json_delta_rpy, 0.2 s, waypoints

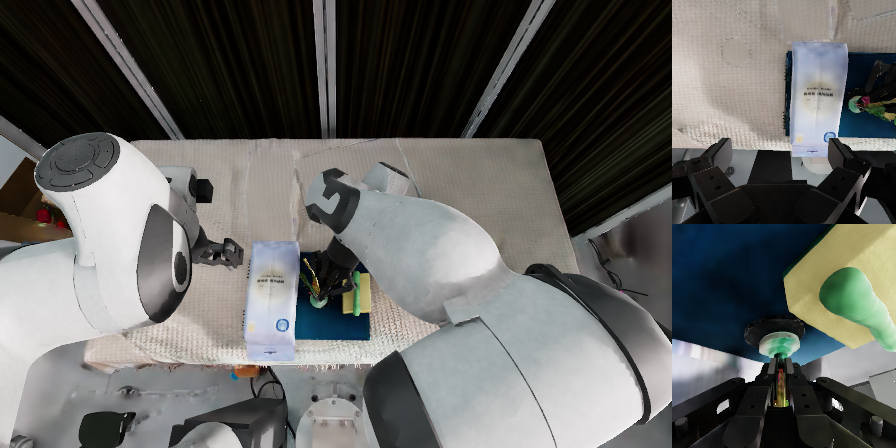R 351 48 57, -60 40 -69, -65 -75 12, 6. L 339 233 287, 0 0 -100, 7 -100 0, 85. Camera 185 6 879, 38 2 -93, 6 -100 1

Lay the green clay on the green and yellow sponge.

{"right": {"position": {"x": 3.1, "y": -1.8, "z": 0.0}, "rotation": {"roll": 0.4, "pitch": -0.4, "yaw": 0.2}, "grip": 0.00}, "left": {"position": {"x": 1.3, "y": -0.9, "z": -1.0}, "rotation": {"roll": 0.0, "pitch": 0.0, "yaw": -0.1}}}
